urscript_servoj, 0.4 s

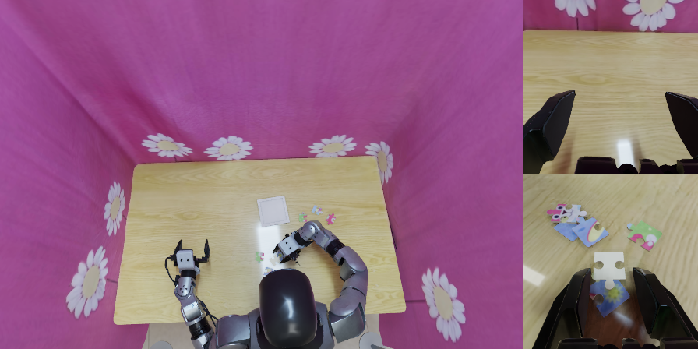R joints -54 -31 53 33 14 -20 75, 210 -8 17, -38 70 -61, 88 47 -1, 36. L joints 7 23 33 -26 -25 32 -27, 271 278 99, 94 -9 -31, -9 -100 2, 82. Camera 53 55 1151, 39 -3 -92, -9 -100 -1
servoj([-0.9443, -0.5366, 0.9295, 0.5799, 0.2486, -0.3417, 1.3005]) # right
rq_move(141) # right
servoj([0.1148, 0.4089, 0.5782, -0.4610, -0.4276, 0.5672, -0.4738]) # left
rq_move(0) # left

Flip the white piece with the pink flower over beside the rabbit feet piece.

servoj([-0.9417, -0.5112, 0.9408, 0.6500, 0.2236, -0.3909, 1.2976]) # right
rq_move(144) # right
